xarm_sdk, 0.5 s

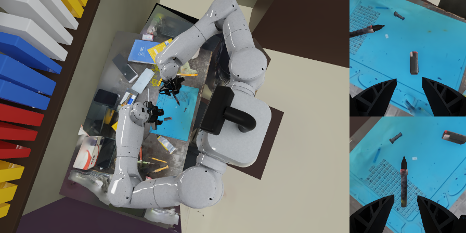R 262 -155 57, -21 17 -96, 64 77 0, 36. L 266 8 57, -34 -24 -91, -58 81 0, 48. Camera 126 130 1091, 6 -15 -99, -92 -40 0
right.set_servo_cartesian([261.9, -154.5, 57.3, -180.0, -15.7, 140.5])
right.set_gripper_position(339)
left.set_servo_cartesian([265.6, 7.9, 56.8, 179.9, -24.3, -144.4])
left.set_gripper_position(455)

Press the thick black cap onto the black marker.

right.set_servo_cartesian([244.9, -146.7, 38.1, -179.9, -15.9, 140.7])
right.set_gripper_position(335)
left.set_servo_cartesian([244.3, 4.2, 39.0, 179.8, -24.4, -144.4])
left.set_gripper_position(450)
